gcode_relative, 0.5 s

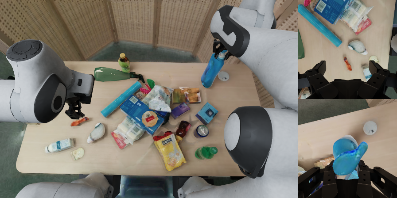R 619 -345 273, 0 0 -100, -20 -98 0, 34. L 330 252 324, 0 0 -100, -100 0 0, 85. Camera 119 -13 920, 37 2 -93, 4 -100 0

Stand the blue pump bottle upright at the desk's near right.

T1 G91 G1 X-49.7 Y-35.3 Z14.8 A0.1 B-0.3 C-5.3 S0.0
